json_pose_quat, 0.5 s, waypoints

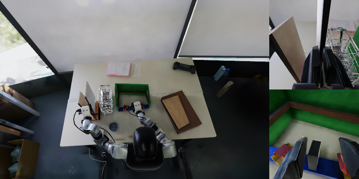R 383 48 83, 90 27 -34, 28 -96 0, 45. L 309 357 246, 97 10 -24, 9 -100 -3, 6. Camera -99 42 1175, 49 0 -87, -3 -100 -2
{"right": {"position": [0.383, 0.048, 0.083], "rotation": [0.081, -0.811, -0.118, -0.568], "gripper": 0.045}, "left": {"position": [0.309, 0.357, 0.246], "rotation": [0.039, -0.788, -0.029, -0.614], "gripper": 0.006}}

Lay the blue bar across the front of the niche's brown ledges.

{"right": {"position": [0.380, 0.057, 0.089], "rotation": [0.086, -0.804, -0.125, -0.574], "gripper": 0.046}, "left": {"position": [0.301, 0.366, 0.231], "rotation": [0.032, -0.799, -0.048, -0.598], "gripper": 0.000}}
